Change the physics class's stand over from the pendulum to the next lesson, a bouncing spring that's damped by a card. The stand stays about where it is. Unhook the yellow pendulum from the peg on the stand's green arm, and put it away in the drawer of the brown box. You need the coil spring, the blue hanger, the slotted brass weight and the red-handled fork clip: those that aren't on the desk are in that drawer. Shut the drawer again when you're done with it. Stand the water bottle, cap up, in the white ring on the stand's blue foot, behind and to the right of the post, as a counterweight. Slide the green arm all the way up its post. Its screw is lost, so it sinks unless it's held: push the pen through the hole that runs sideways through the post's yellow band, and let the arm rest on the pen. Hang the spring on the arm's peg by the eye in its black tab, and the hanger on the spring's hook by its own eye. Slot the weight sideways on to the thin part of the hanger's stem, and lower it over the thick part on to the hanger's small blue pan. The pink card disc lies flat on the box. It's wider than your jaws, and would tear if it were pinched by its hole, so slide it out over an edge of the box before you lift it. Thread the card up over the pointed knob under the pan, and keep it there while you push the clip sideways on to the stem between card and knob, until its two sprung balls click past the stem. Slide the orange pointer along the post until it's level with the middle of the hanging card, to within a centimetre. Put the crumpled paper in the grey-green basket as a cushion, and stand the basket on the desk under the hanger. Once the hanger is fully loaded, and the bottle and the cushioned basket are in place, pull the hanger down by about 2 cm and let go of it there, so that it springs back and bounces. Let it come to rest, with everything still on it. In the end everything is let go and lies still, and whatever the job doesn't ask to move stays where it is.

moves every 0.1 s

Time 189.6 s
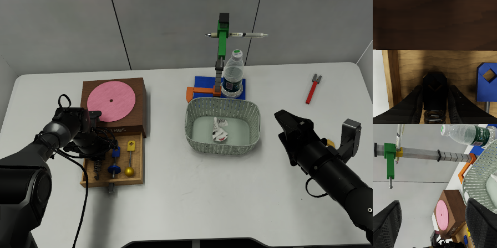C561 R546644327460531586528594479059 L431715340500600501600500505021

R499495499502502503500 L499477496
R498498500 L500479496
R498499500 L500472496
R498499500 L500471497
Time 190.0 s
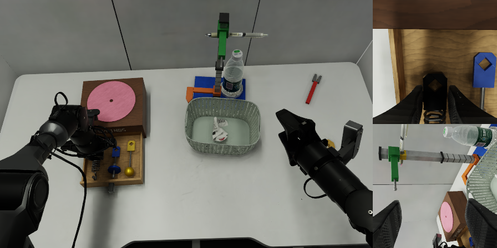C561 R546644327461530587525594479059 L431710338500600500600500505021

R498499500 L500470497
R498499500 L500472497
R498499499 L500476497
R498499499 L500481499
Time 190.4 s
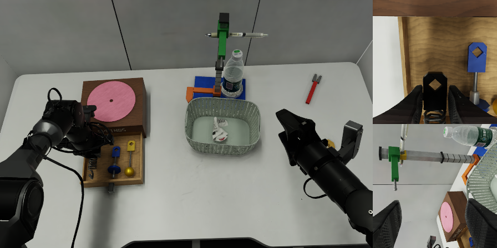C561 R546644327461530587525594479059 L431704337500600500600500505022

R498499500 L500483499
R498499500 L500484500
R498499500 L500484499
R498499500 L500483500
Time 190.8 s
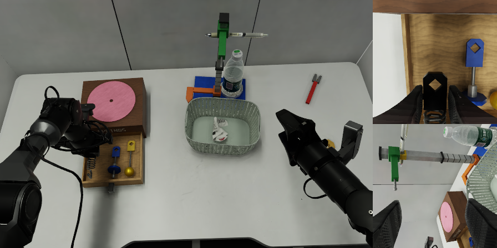C561 R547644327461530587525594479059 L430701336500600500600500505022

R498499500 L500483499
R498499500 L500486500
R498499500 L500489501
R498499500 L500491501
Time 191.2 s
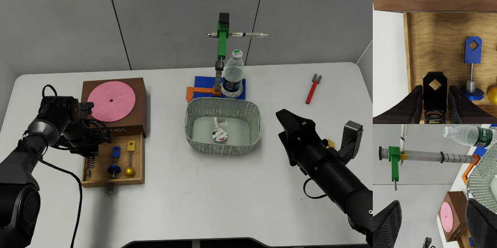C561 R546644327461530587525594479059 L430699336500600500600500505022

R498499500 L500492501
R498499500 L500492501
R498499500 L500492501
R498499500 L500492501
R498499500 L500492501
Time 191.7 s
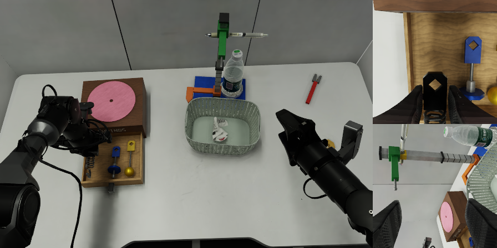C561 R546644327461530587525594479059 L430699336500600500600500505022

L500492501
L500494501
L500496501
hold
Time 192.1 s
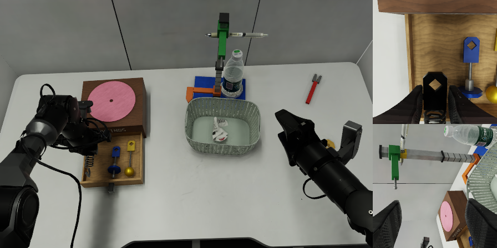C561 R546644327460530587526594480059 L430697336500600501600500505022

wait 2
L511499507504503498490
L521498514508506496490
L533496520512509495490
L541495524515510493490
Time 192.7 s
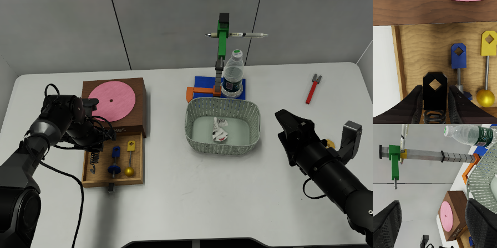C561 R546644327460530587526594480059 L436696340502600507600498499022

L539495522514509493490
L540494521514509493490
L542493520515509492490
L539494518514508493490
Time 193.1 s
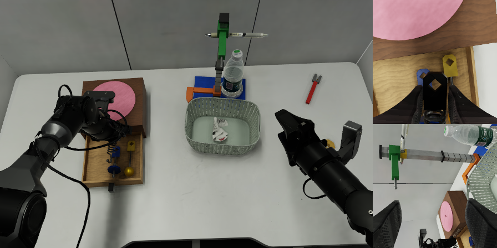C561 R546644327460530587526594480059 L448694347511597522599492488022

L540492517514508493490
L542491516515508493490
L540491514514508493490
L541488513515507492490
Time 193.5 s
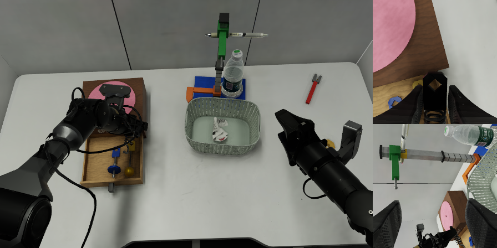C561 R546643327460529587526594480059 L460691352519592535597488478022

L541486512515507492490
L538486511515506493490
L539483510516506493490
L540481509516506493490
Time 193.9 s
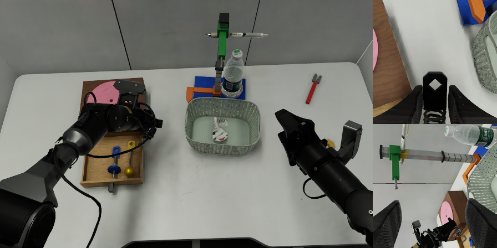C561 R546643327460529587526595480059 L472686356528583547594486468022

L537481508515505493490
L542476507518505492490
L546471506521505491490
L549465504524505489490
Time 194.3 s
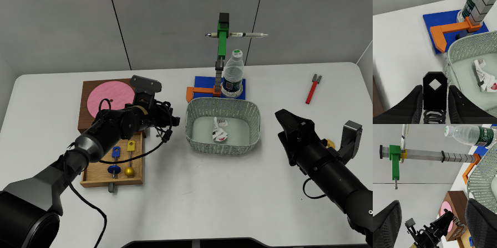C561 R546643327460529587526595480059 L485679359538571560590486459022

L549460502525505488490
L545458499525503489490
L542456497525501490490
L536455493525498491490
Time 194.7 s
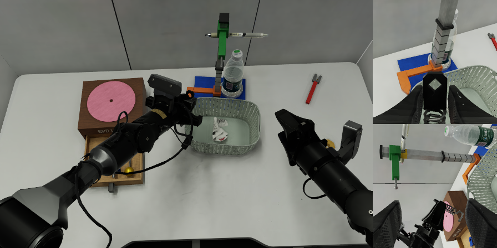C561 R546643327460529587526595480059 L501666358549547573586489450022

L532454491525496492490
L524454487524493493490
L519454484524492492490
L512455480523490493490
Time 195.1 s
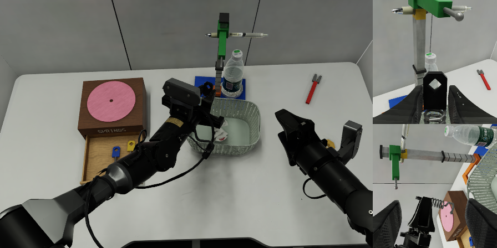C561 R546643327460529587526595480059 L511651354548522585587496452022

L507456478523488493490
L505464491518488494490
L505473505514489496490
L504485513509493497490
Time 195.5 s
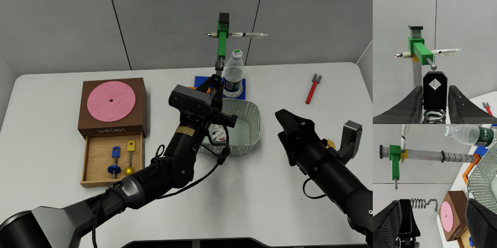C561 R546643327460529587526595480059 L514638352540502592592499460022

L504496513504495499490
L503502511502497500490
L503503510
L502504511
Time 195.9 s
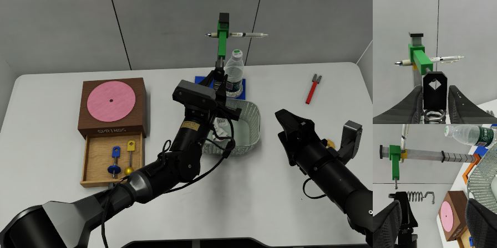C561 R546643327460529587526595480059 L516638355538500592592499462022

L501504509
L500504506
L500504504
L500504503
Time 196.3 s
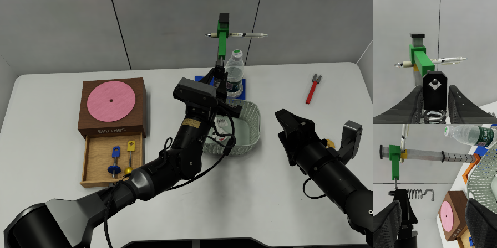C561 R546643327460529587526595480059 L516638356538500593593499462022

L500504503
L500504502
L500504502
L500504502
L500504502
L500504502
L500503502
L500502502
hold
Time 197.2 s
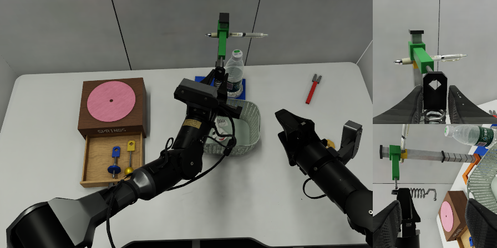C561 R546643327460529587526595480059 L516639356538501593593500462022

L499498501
L498498501
L498498501
L498498501
L498498501
L498498501
L499498501
hold
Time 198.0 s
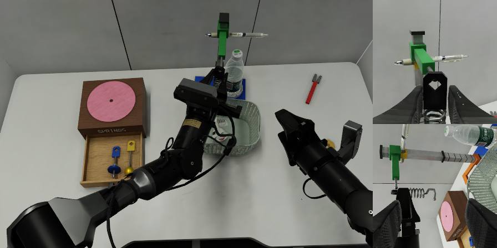C561 R546643327460529587526595480059 L516639357537500593593500463022

hold
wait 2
L500500502
L501500505
L502500506
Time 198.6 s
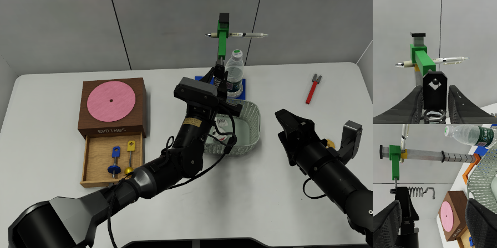C561 R546643327460529587526595480059 L516638358537499593593500463022

L502501506
L503501505
L503501506
L503501507
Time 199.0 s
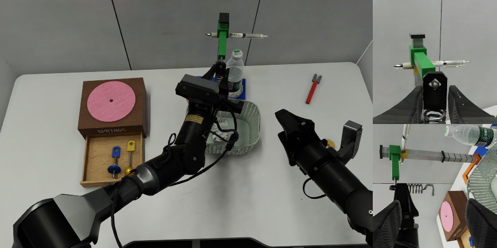C561 R546643327460529587526595480059 L517638359537499593593500463022

L502501508
L501502508
L502503507
L502503504
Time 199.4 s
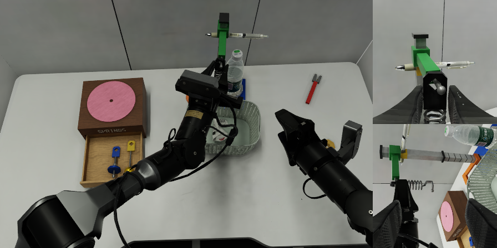C561 R546643327460529587526595480059 L517638362536499593593500464022

L503502501
L502502500
L502502499
L502502499
L502502499
L502502500
L502502500
L502502500
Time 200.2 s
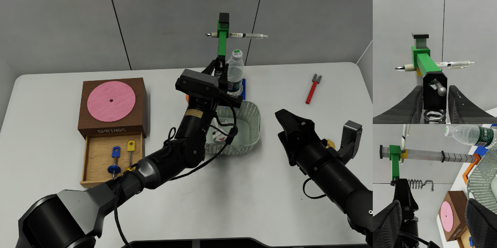C561 R546643327460529587526595480059 L517638363536499593593500464022

L501502499
L501502499
L501502499
L501502499
L501502499
L501502499499501500527
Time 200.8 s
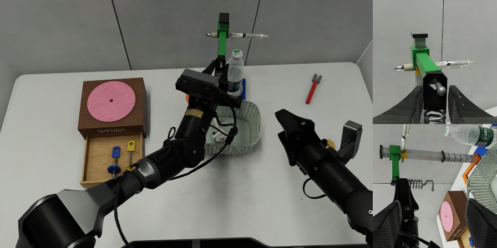C561 R546643327460529587526595480059 L517639363537499593593501463026

L501501499499501500527
L500501500500501500518
hold
hold
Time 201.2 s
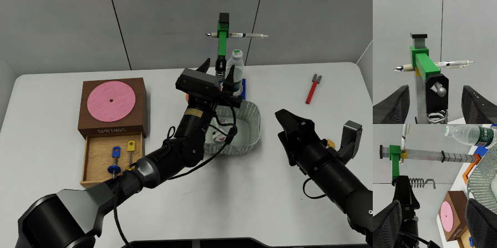C561 R546643327460529587526595480059 L517638363537499593593500463047

hold
L500502499
L500502499
L500502499
hold
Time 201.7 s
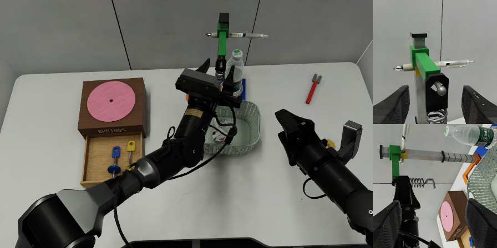C561 R546643327460529587526595480059 L517639363537499593593500463047

hold
hold
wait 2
L495500487
L490500475
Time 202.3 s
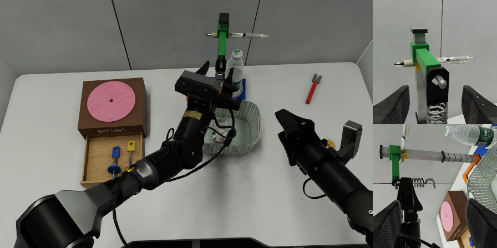C561 R546643327460529587526595480059 L516641361538501593593501462047

L484509471495501501500
L481515475492503502500
L480526488487504503492
L482535499482505504492
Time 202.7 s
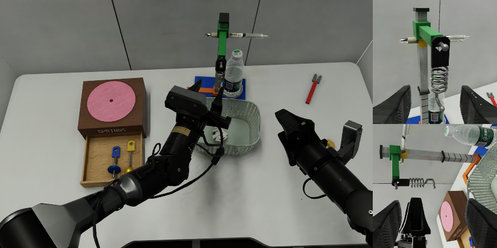C561 R546643327460529587526595480059 L511647353541512590591499459043

L488528503486504504500
L487528503486504503494
L484531501484504503494
L487525500487503503500
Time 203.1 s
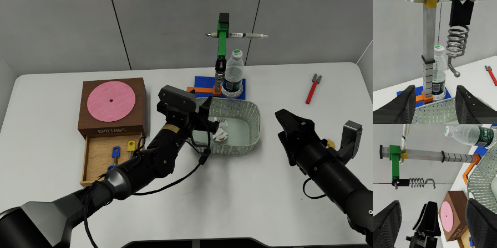C561 R546643327460529587526595480059 L506658354544529585589495455035

L485527499485504502500
L484530498483505502500
L481535496479504502500
L478538495478503504500
